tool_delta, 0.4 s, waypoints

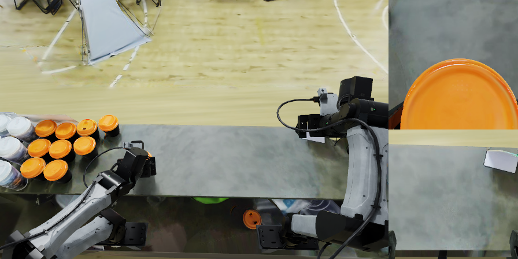R 371 586 397, 1 89 46, 100 -1 -1, 98. L -222 779 382, -2 71 70, 100 -2 4, 88. Camera 890, -1 83 56, 100 2 0

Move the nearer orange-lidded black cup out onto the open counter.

R500500500 L477496518504497500498
